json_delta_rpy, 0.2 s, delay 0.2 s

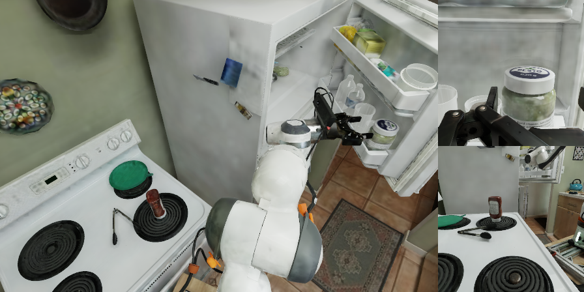R 663 -216 428, 41 -91 7, -91 -41 0, 88. Camera -123 -14 965, 65 30 -70, 40 -91 -2

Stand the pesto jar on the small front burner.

{"arm": {"position": {"x": 8.2, "y": -17.0, "z": 0.0}}}
